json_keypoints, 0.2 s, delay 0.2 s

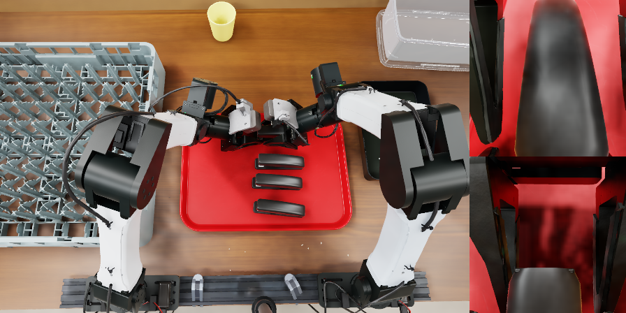R 364 -57 40, -4 78 -62, 100 3 -3, 55. L 370 -32 22, 2 -88 -47, -100 -2 -1, 44. Camera 64 30 785, 31 0 -95, -2 -100 0
{"right": {"points": [369.1, -150.8, 114.9, 326.4, -58.2, 41.4, 401.4, -55.9, 39.0]}, "left": {"points": [368.3, 74.0, 78.6, 338.2, -32.5, 22.3, 402.4, -31.5, 22.7]}}

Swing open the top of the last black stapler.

{"right": {"points": [369.7, -150.8, 115.3, 327.7, -58.6, 40.9, 402.7, -56.3, 39.3]}, "left": {"points": [366.9, 72.7, 73.3, 335.5, -33.3, 16.2, 401.1, -32.2, 15.8]}}
